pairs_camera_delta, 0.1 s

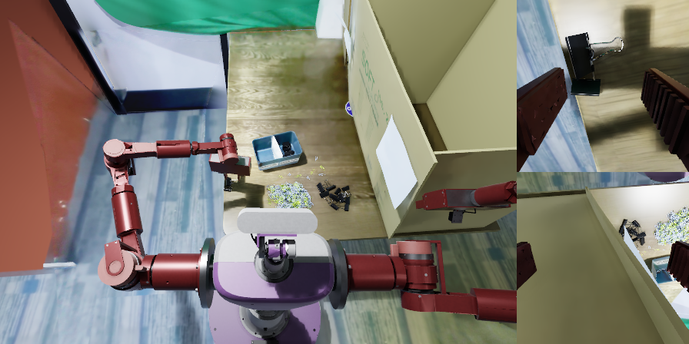R 509 94 893, -6 20 98, -100 -1 -6, 92. L -112 24 1359, 0 47 88, 99 13 -6, 49. Camera 1262, 0 -50 -87

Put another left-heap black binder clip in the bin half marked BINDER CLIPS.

L: position x=-25 y=+31 z=+2 rotation rx=-2.1 ry=+0.4 rz=+1.0 grip=+1
